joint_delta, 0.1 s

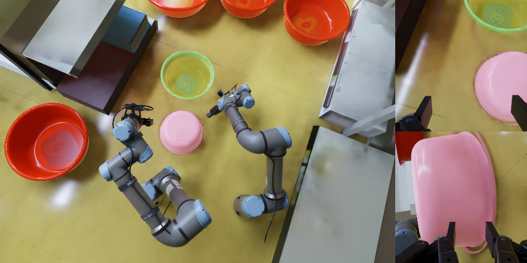R joints -71 -137 -79 -92 151 -42, 561 -6 73, -57 73 -39, 23 -31 -92, 37. L joints -45 -53 -110 -85 70 41, 372 362 431, 49 0 -87, -1 -100 -1, 87. Camera -17 72 1676, 27 -1 -96, 11 -99 4

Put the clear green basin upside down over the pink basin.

R478546510438496490541
